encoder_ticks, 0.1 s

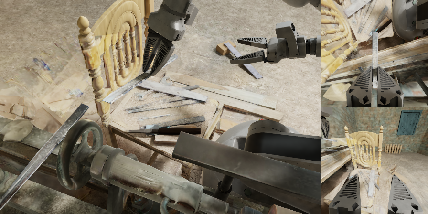R joints -127 4 9 -163 6 -16 5, 338 -274 287, 93 -3 -36, -3 -100 1, 119. L joints -81 -4 128 -82 -35 43 -78, 555 67 417, 24 41 -88, -91 40 -7, 19. Camera 316 634 981, 22 -60 -77, -94 -34 0
598,2093,2152,199,2114,1863,2108,119,1124,2004,3510,1118,1647,2537,1159,19

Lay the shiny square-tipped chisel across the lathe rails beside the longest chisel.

598,2093,2152,199,2114,1863,2108,119,1176,2055,3565,1187,1644,2487,1219,0
